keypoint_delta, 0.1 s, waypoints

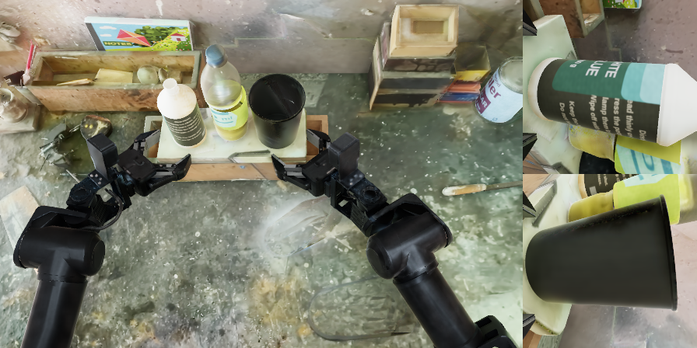R 28 766 391, -64 23 73, 76 10 64, 88. L -207 764 394, 66 24 71, 75 -10 -66, 88. Camera 891, -4 92 39, 100 4 0

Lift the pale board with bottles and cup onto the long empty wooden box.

R499501499489500488507504508 L503502499511497488493503508
